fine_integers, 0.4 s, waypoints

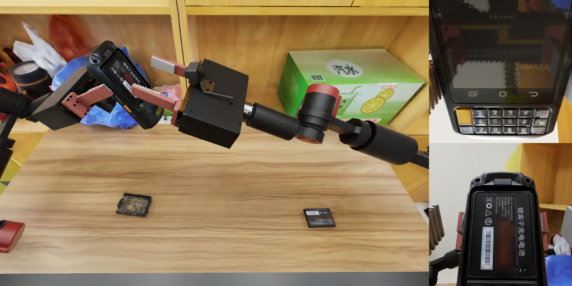R 404 101 375, 16 94 31, 98 -19 7, 70. L 418 167 365, -21 -87 44, 98 -20 7, 69. Base. Head 0 50. Camera 108 -2 559, 64 0 -76, 0 -100 0
40398,10086,37496,-10524,-9591,-15471,7000,41827,16681,36521,10101,7337,-15260,6927,0,0,0,2,8701

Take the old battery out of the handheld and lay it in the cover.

40412,11050,37396,-10502,-9610,-15454,6215,41827,16683,36515,10102,7321,-15276,5223,0,0,0,0,8672
